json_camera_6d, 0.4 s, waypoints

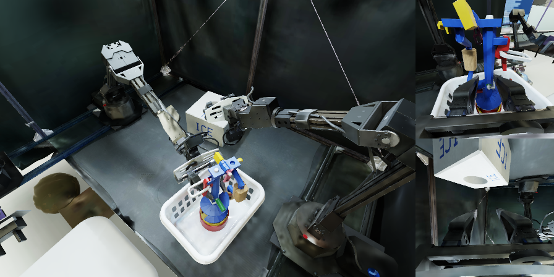R 27 -133 727, -33 -31 89, -91 34 -22, 46. L 26 146 537, 53 66 -52, -84 39 -37, 34. Camera 654, 0 -68 -73
{"right": {"position": [0.027, -0.133, 0.727], "rotation": [0.232, 0.888, 0.397, -0.913, 0.339, -0.225], "gripper": 0.046}, "left": {"position": [0.026, 0.146, 0.537], "rotation": [0.044, -0.639, -0.768, -0.844, 0.387, -0.370], "gripper": 0.034}}

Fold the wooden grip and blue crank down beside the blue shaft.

{"right": {"position": [0.027, -0.133, 0.727], "rotation": [0.233, 0.888, 0.396, -0.914, 0.339, -0.224], "gripper": 0.047}, "left": {"position": [0.023, 0.146, 0.533], "rotation": [0.039, -0.644, -0.764, -0.849, 0.382, -0.365], "gripper": 0.034}}
